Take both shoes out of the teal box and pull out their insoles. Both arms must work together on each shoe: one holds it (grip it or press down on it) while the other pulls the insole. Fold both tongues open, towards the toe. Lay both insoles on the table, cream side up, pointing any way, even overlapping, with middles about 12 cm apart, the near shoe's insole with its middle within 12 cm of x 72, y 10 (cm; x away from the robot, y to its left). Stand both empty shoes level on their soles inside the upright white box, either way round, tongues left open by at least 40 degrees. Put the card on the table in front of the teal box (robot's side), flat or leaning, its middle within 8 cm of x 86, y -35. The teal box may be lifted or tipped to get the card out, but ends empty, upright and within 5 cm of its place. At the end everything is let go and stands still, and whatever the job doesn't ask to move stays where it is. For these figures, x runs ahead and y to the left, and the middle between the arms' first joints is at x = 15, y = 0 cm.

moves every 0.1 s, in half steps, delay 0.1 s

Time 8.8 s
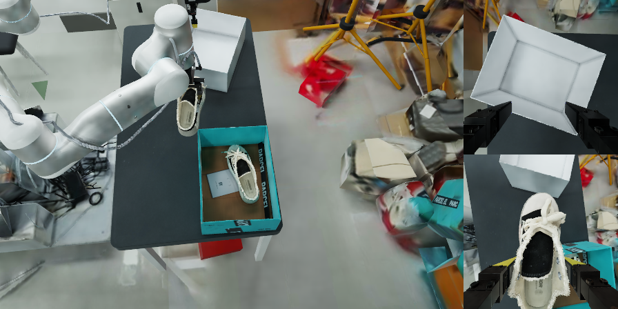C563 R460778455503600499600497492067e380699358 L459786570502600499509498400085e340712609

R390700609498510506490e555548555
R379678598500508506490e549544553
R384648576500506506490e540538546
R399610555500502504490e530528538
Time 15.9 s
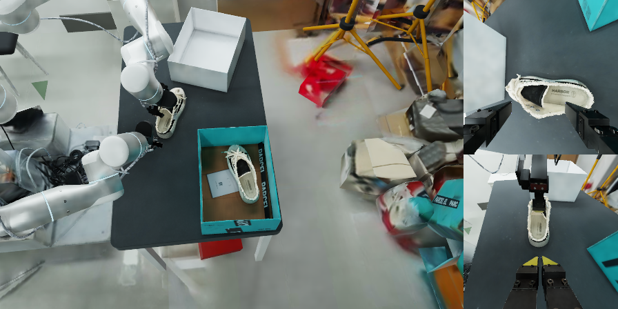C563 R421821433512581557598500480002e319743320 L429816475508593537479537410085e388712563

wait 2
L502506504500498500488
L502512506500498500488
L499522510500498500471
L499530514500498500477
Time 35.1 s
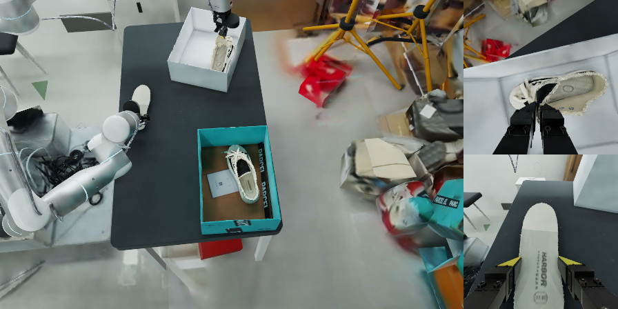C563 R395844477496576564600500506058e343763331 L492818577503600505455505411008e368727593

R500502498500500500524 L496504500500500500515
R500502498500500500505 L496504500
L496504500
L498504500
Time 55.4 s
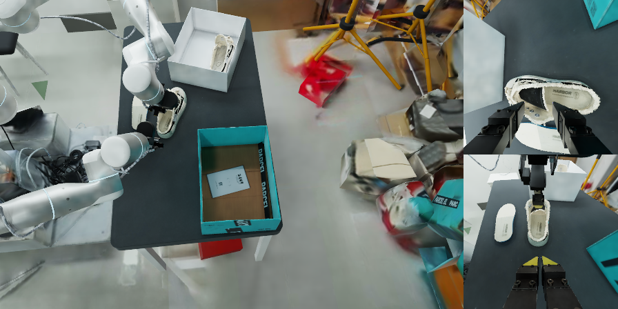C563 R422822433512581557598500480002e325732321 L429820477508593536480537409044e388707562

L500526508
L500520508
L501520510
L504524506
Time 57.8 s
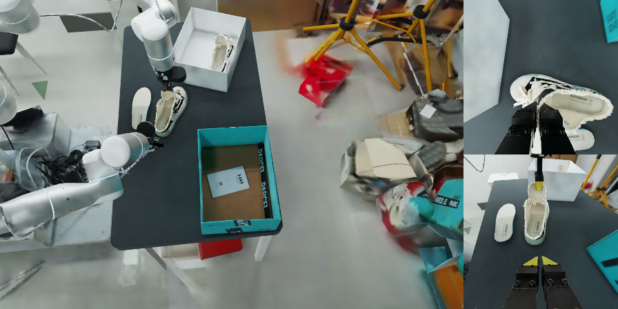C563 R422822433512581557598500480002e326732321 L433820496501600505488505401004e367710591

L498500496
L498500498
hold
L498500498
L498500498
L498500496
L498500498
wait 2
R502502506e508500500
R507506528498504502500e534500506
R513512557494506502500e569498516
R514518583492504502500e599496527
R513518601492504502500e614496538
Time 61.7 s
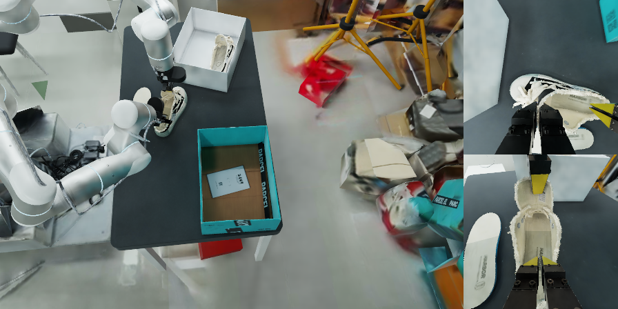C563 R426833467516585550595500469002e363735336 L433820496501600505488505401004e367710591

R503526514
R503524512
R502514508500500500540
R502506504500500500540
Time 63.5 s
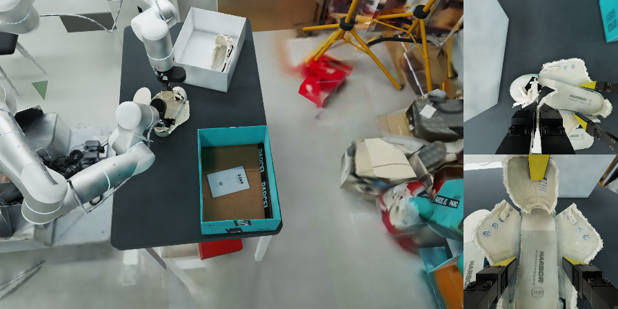C563 R427840471517585551595500469071e367741339 L433820496500600505488505401004e367710591

R500518500
R500510498
R498506498498500500460
R498506498500500500460
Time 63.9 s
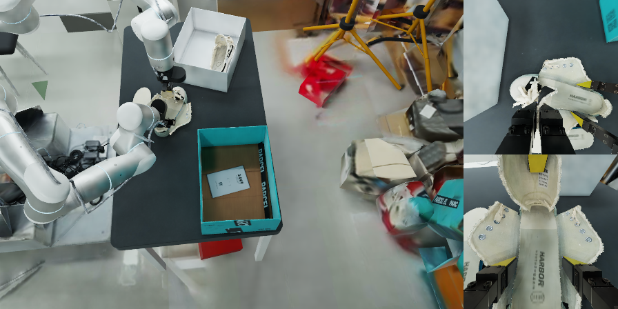C563 R427842471517585550595500469058e367742339 L433820496500600505488505401004e367710591

R498504498500500500460
R500506496500500500460
R500506494498500500460
R500506494498502502460
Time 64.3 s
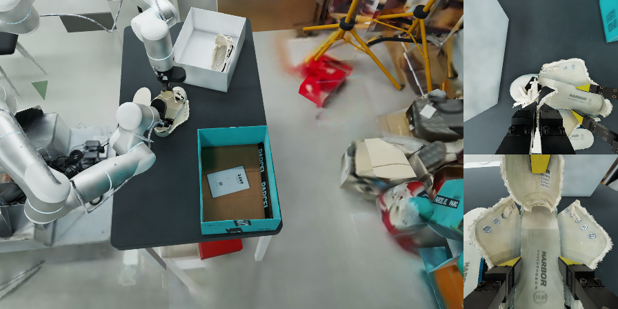C563 R427842471517584551595499470057e367742340 L433820496500600505488505401004e367710591

R500496496
R500488496
R502472500
R502460502498500500490
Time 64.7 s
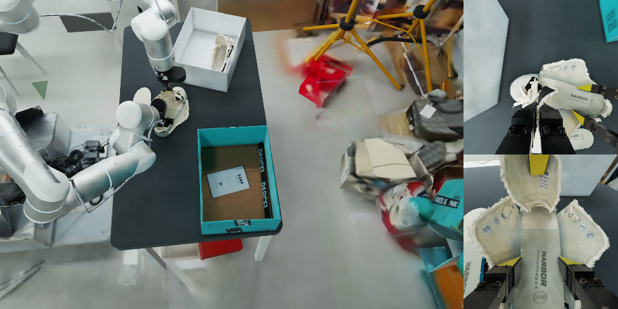C563 R427840471516585550595500469057e367739339 L433820496500600505488505401004e367710591

R498454494496500500490
R497454488496498502490
R493456472494500502490
R490458459494500502490
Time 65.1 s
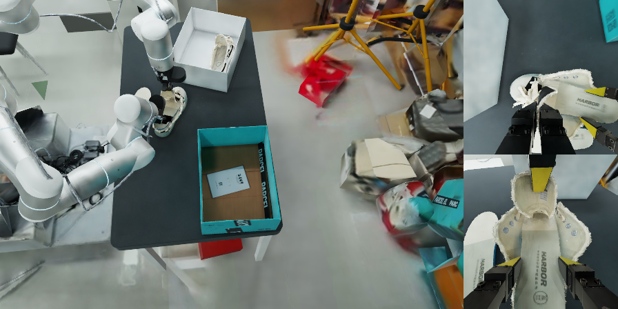C563 R426833469515587547595500470057e366732338 L433820496500600505488505401004e367710591

R485454447
R483450439498502500490
R479448433
R479446435
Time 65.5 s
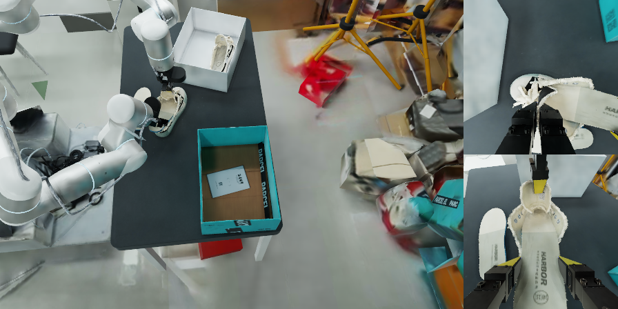C563 R423825458514589544595500470057e356723333 L433820496500600505488505401004e367710591

R479446433
R479446433
R480446431
R480446431498502500490
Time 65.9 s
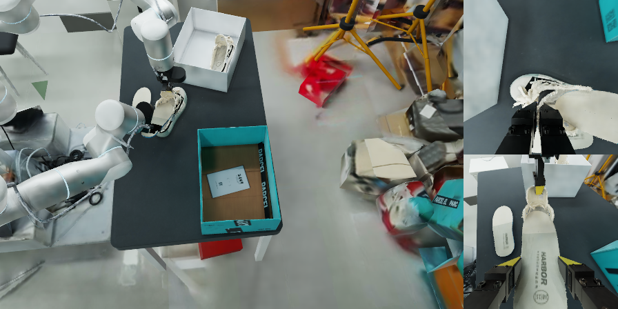C563 R419816444514589544595500470056e340715326 L433820496500600505488505401004e367710591

R481452439
R485456447
R492476470
R499490488
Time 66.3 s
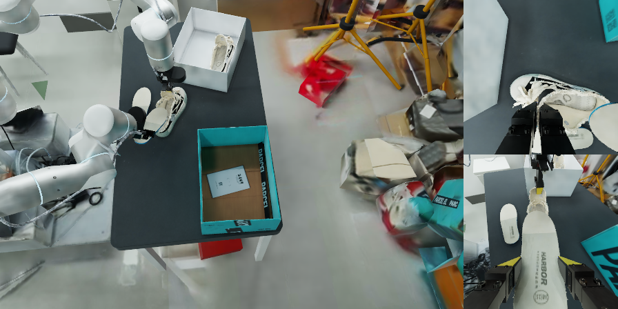C563 R415808433514589543595499470056e325709324 L433820496500600505488505401004e367710591

R498496502
hold
hold
hold
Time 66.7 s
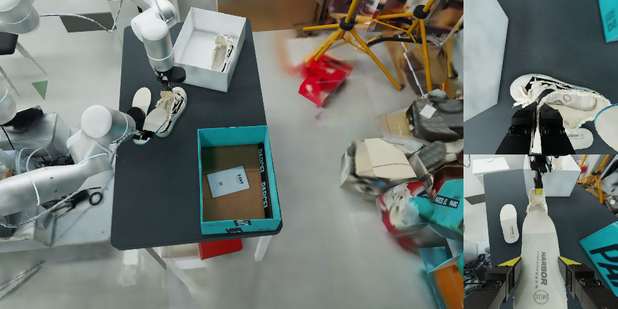C563 R415807433514589543595499469056e323708323 L433820496500600505488505401004e367710591

hold
R500494498 L500488500
R498488496 L500476500
R498472492 L500446498
R499460490 L500424496
R499450488 L504402492
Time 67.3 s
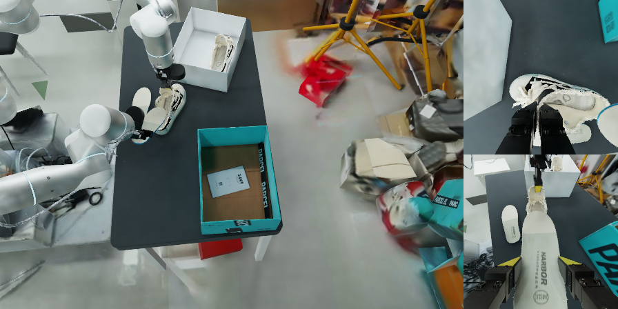C563 R414803432514589543595500469056e321706323 L432814497499600506488506401004e365708592

R497446488 L504392492
R499440486 L506386492
R499440484 L506384492
R499438484 L510388505
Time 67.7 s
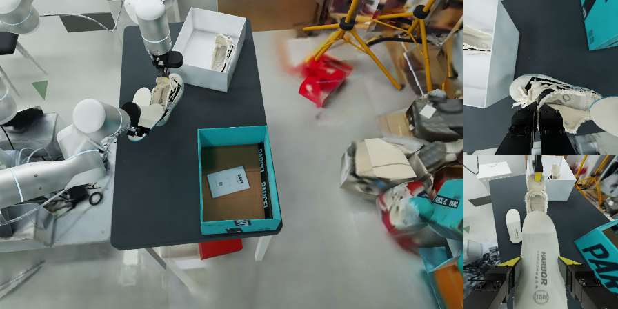C563 R414793429513589543595500470056e314701324 L432795497499600506488506401004e361703593

R497440484 L515396517
R499446486 L520420537
R501452488 L525440551500496496497
R500472494 L516466537
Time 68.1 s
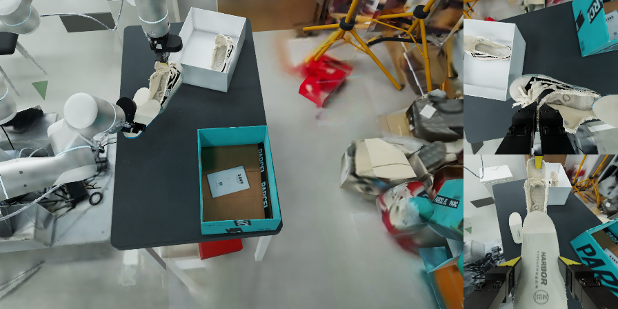C563 R413781426514589543595500469056e306696326 L435778503500600506488506401004e357698595

R502488498 L507484512
L500494498
L498496496
L498496496
hold
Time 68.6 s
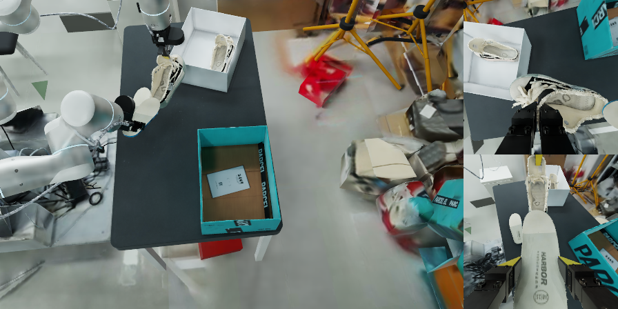C563 R413780426514589543595499469056e305695326 L436776505501600506489506401004e355697596

hold
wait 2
L509500514e496502504
L537496554e485506511
L574494614498496498497e473510523
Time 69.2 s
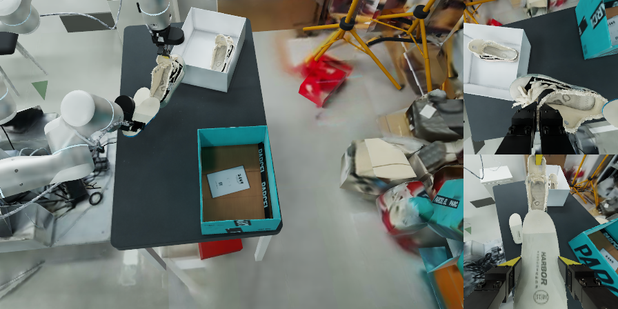C563 R413780426514589543595499469056e305695326 L437775508501600506486506401004e353698597

L599492673496490498497e458514532
L603496722498486498497e450516537
L587500751498486500497e448518535
L561506757498486502497e448520535
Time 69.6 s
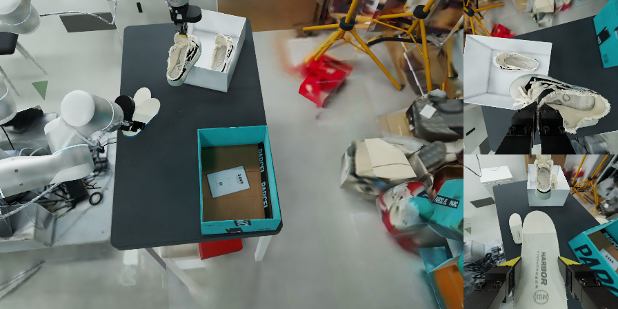C563 R413780426514589543595499469056e305695326 L454774539502600505486505401004e347699601

L536512742500484502497e452520530
L514514699500486502497e461516524
L502512626500490502497e475512515
L497510558500494500497e488508507
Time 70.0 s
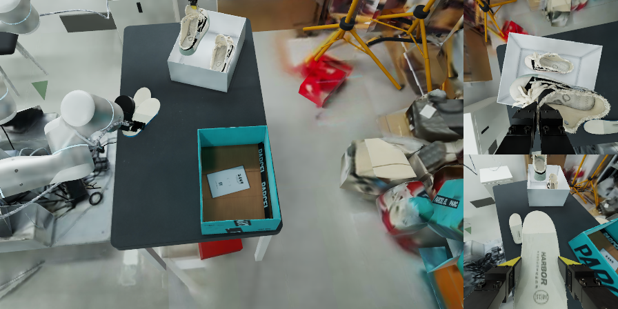C563 R413780426514589543595499469056e305695326 L460775583500600506493506400004e340702606

L499508514
L500506502
L500506500
L500506500
L500506500
L498504502
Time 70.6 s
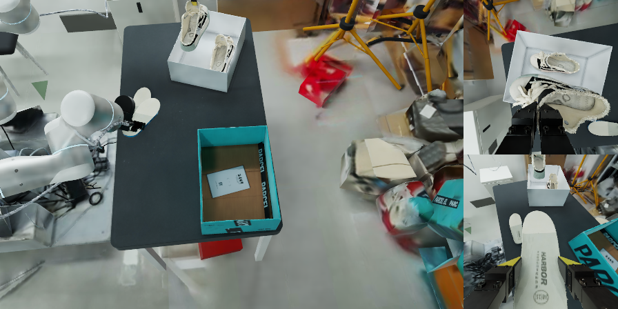C563 R413780426514589543595499469056e305695326 L460776584500600506493506400004e338703607

hold
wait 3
L504548506e506522504
L507654512500498500497e513568513
L496744504e521604515
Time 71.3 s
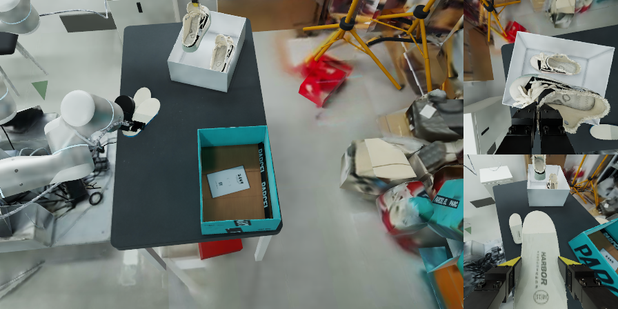C563 R413780426514589543595499469056e305695326 L462782585503600505494506400004e339706608

L478724493500502508497e520592509
L478616491500502508497e512544503
L494526498
L504496502
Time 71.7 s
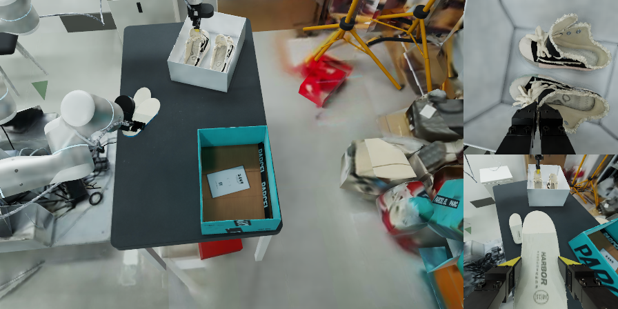C563 R413780426514589543595499469056e305695326 L460814585500600505493505400004e341720610

L502496502
L502496500
L502496500
L504496500
L504496500
L502496500
L502496500
L502496500
L502496500
L502496500
L502496500
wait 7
R508514504504498502490e514514495
R525554519510494505490e555552483
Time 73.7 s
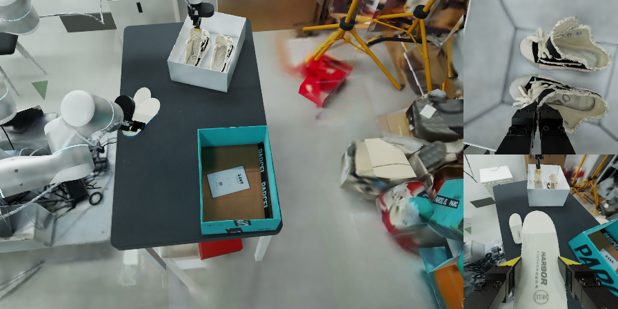C563 R413780426514589543595499470056e307698326 L460814585500600505494505400004e341720610

R544610546518490507490e607602473
R550664583524484509490e651646480
R544698622524478509490e678674505
R528706660518472507490e688682538
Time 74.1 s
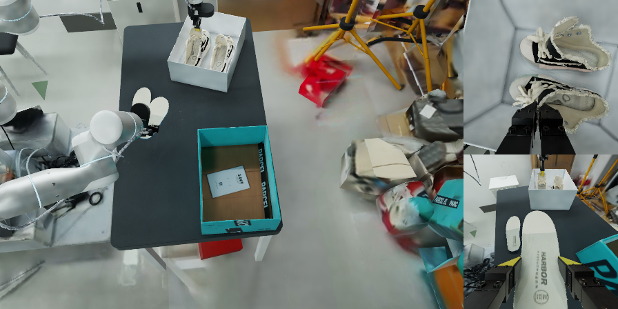C563 R422801438508583555598504479056e326717323 L460814585500600505494505400004e341720610

R513688683514466501490e681670569
R507650683510466493490e658642588
R504610650505474490490e622602586
R501566598500484494490e575558562
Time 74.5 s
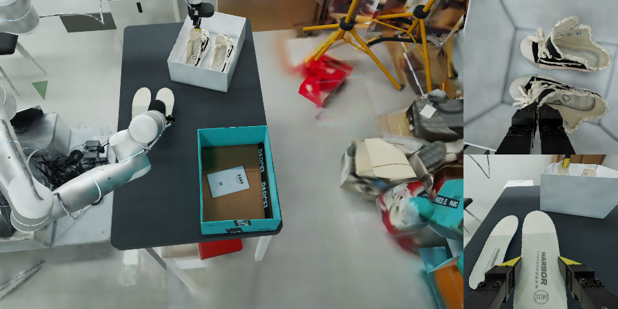C563 R426833472498577564600502501056e357748334 L460814585500600505494505400004e341720610

R502530540500494498490e533522528
R504512506
R502506496
hold
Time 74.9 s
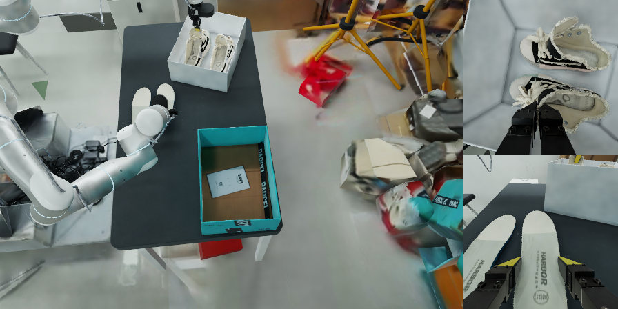C563 R426838481496576564600500506056e365754340 L460814585500600505494505400004e341720610

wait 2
R502506498 L500504500
R502510498 L500508500
R500518500 L500516500
R500524500 L500522500
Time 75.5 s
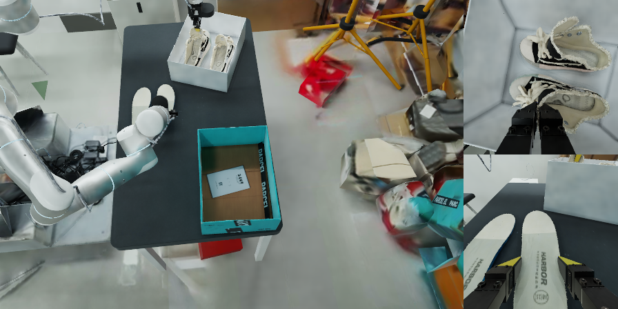C563 R426840480496576564600500506056e365755341 L460814585500600505494505400004e341720610

R500528498 L498526498
R500528500 L498526498
R500518500 L498520498
R498510500 L498512498
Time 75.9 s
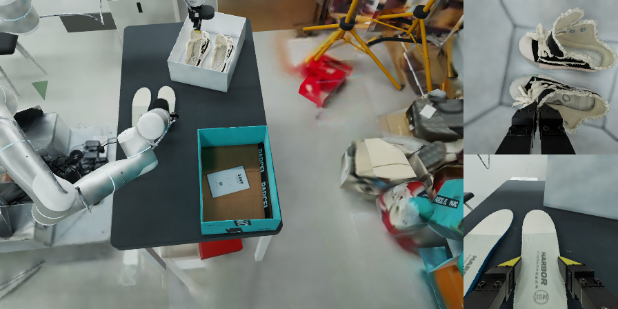C563 R426844480496576565600500506056e365757341 L460818585500600505494505400004e342721610

R500504500498498500519 L500508498500502500522
R500504500498498500519 L500508498500502500522
R500504500498500500516 L498506498500502500516
L498506500
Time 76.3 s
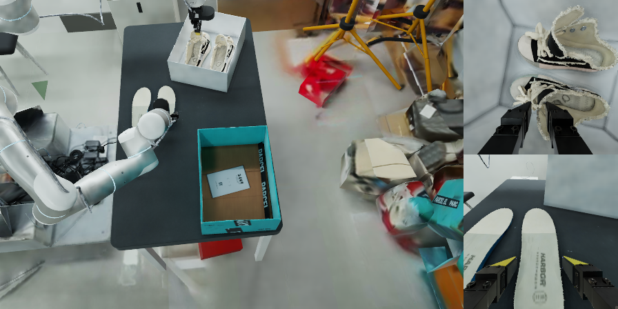C563 R426845480496577564600500506074e366757342 L461818585500600505493505400024e342722609

L498506500
L496506498
L496506500
R500482500 L498496500
R500462500 L498486500
R509438484494498498500 L498464500
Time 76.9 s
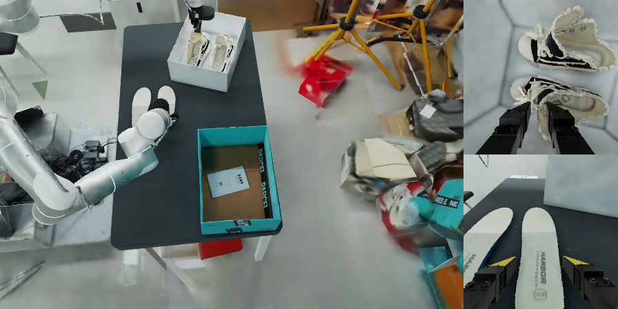C563 R426843480496577563600500505074e366755341 L461818585500600505493505400025e342721609

R518426467488498497500 L498448500
R537422442480500497500 L492440498
R544426428474500497500 L484438495
R550428420472500495490 L464438492500500500515
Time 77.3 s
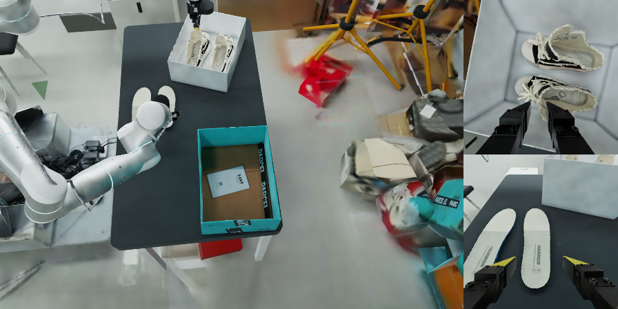C563 R431831468496586551600501506074e367735339 L459807584500600505493505400025e339715610

R550428420472498495490 L449438487500500500515
R550430420472500495486 L437438485500502500520
R552430421472500495490 L433438483500502500513
R552430421472500495486 L433438483500502500519
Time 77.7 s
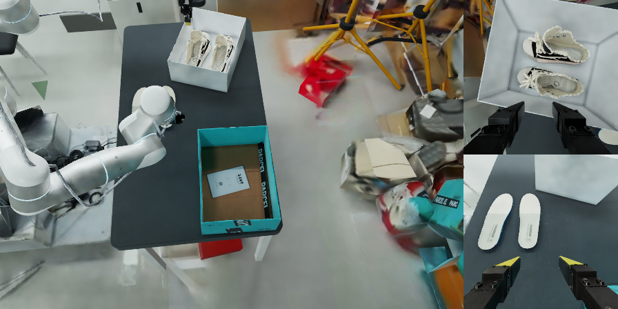C563 R438821453497594534600501507058e366716340 L450796582500600505493505400047e331709611

R554430419472500495491 L431438484502502500514
R554430417472500495487 L431438484502500498520
R554432417472502495491 L431438482500500498513
R548438426474502497489 L437446485500502500516
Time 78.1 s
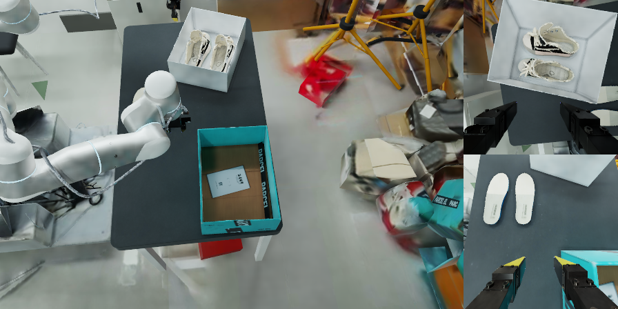C563 R446809436498599514600501507042e365699344 L437784579500600505494505400072e319702612

R543446436478500497493 L445450487502502500510
R528466465488500497500 L468472492502502500506
R513484489 L488490497
L496502500
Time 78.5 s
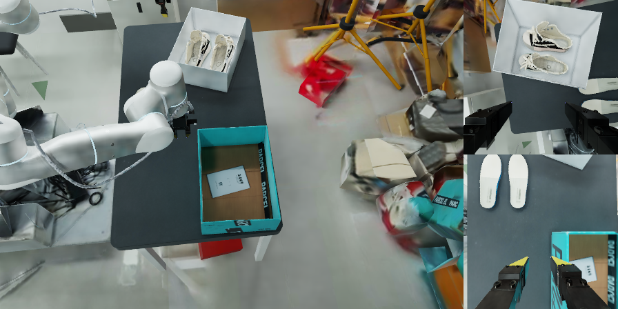C563 R453801425500600502600500507033e364690348 L429776577500600505493505400084e311698612

L496502500
L496502500
L496502500
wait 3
R522514457484500497500e511490515
R573536360450498495500e539472552
R611534279422500494500e562464585
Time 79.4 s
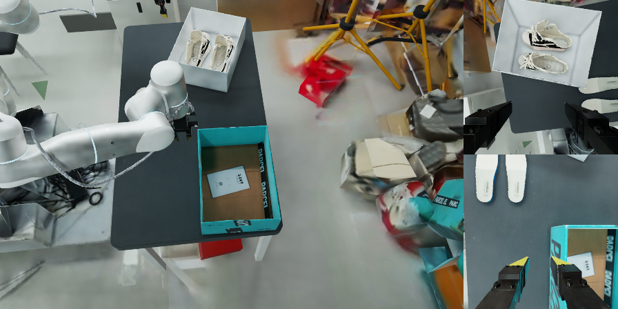C563 R456803418501600492600500508033e365688350 L429776576500600505492505400084e311698612

R600512305434504495500e556474577
R555498409470504498500e530490540
R519498475492502500500
R504502498
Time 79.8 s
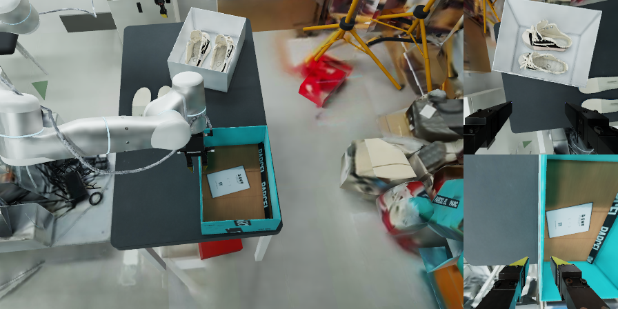C563 R470805389503591458600500506033e373683362 L429776576500600505492505400084e311698612

hold
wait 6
R500512498
R500524498
R498522498
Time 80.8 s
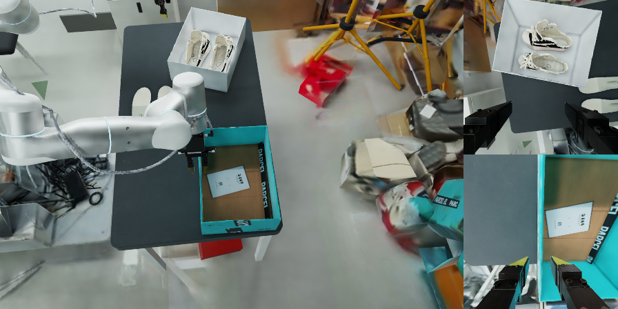C563 R471807389503591458600500507033e374684362 L429776576500600505492505400084e311698612

R498522500
R502526500500498500500
R500532498
R498532498
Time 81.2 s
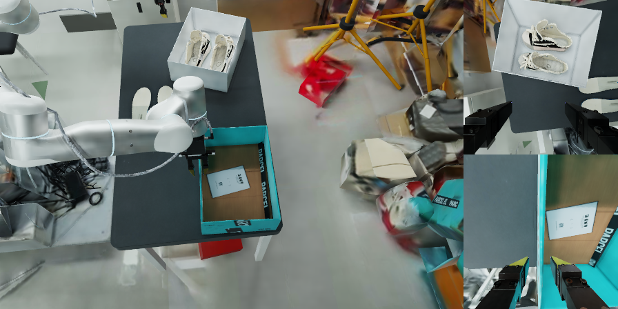C563 R471812389503590458600500507033e375686362 L429776576500600505492505400084e311698612

R498526498
R500526498
R500528500
R500532500
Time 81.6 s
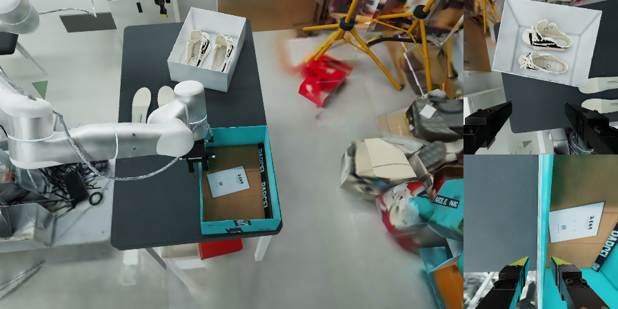C563 R471818388503590457600500508033e377689362 L429776576500600505492505400084e311698612

R500522500
R498510500502500500467
R500502500502500500467
R500500498500500500482
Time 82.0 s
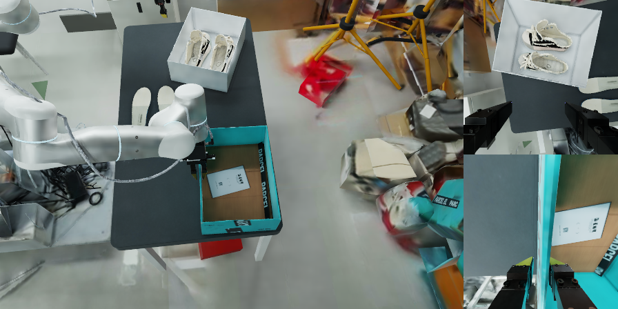C563 R471820389503591458600500508013e378691362 L429776576500600505492505400084e311698612

R500500498500500500494
R500500498500500500494
R500500498500500500494
R496480498
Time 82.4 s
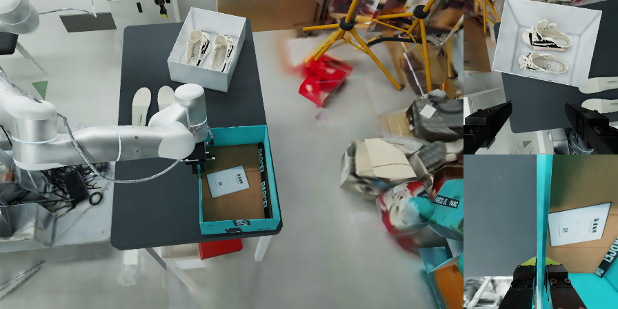C563 R471820389503591458600500508007e378691362 L429776576500600505492505400084e311698612

R494460496504500500494
R472440491520500501494
R453430484534502500494
R439428471540504500494
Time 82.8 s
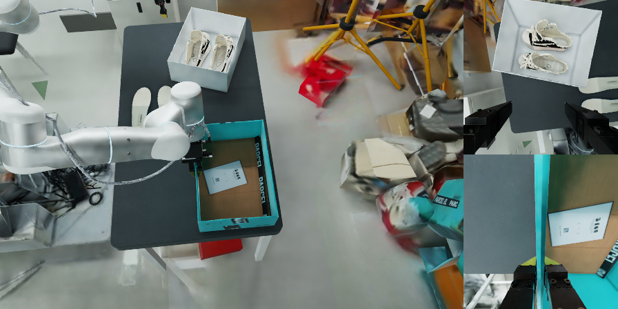C563 R467813388502594466600501509007e371688356 L429776576500600505492505400084e311698612

R435432471540504502494
R437438477540504500494
R439440479540502500494
R439446479540502502494
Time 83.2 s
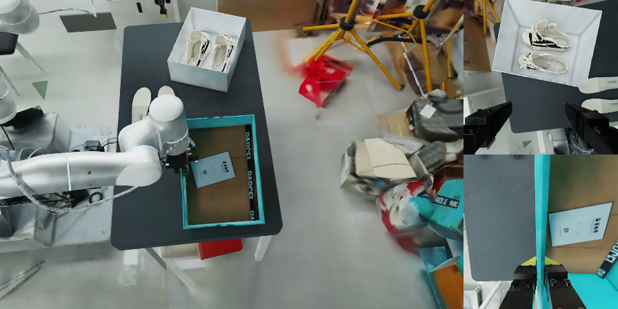C563 R454801384500600493600501509007e348690338 L429776576500600505492505400084e311698612

R441448477540504502494
R443454479540504500494
R447458477540504500494
R459468482534502502494
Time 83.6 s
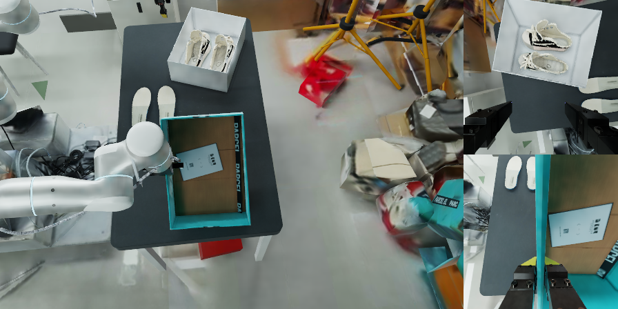C563 R442792380498598521600500509006e328698328 L429776576500600505492505400084e311698612

R471478484528502501494
R476480491526502499494
R486486491516502499494
R487490489520502501494
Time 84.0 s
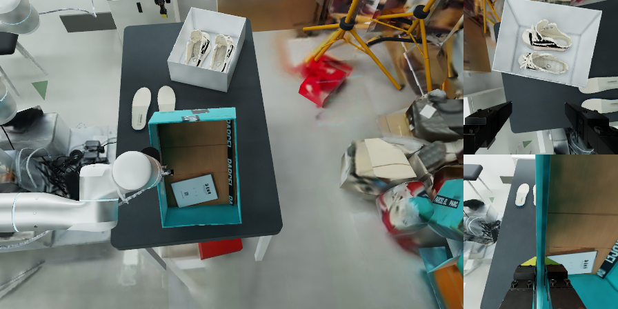C563 R436789378497592539600500508006e317706323 L429776576500600505492505400084e311698612

R480488495530500502494
R483492487526504501494
R483496481526504501494
R477496489530500502494
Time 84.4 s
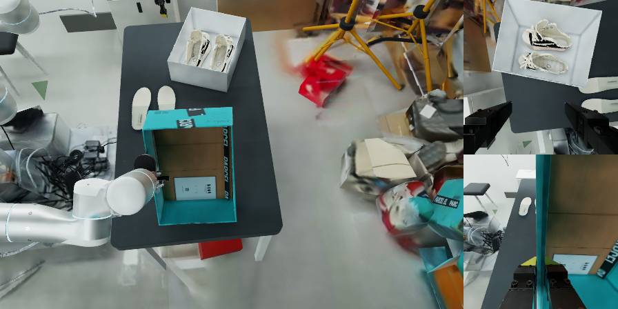C563 R431787378495582557600500509006e311714321 L429777576500600505492505400084e311698612

R483500489524502501494
R483504485524504501494
R478504491530502502494
R483508489526502501494
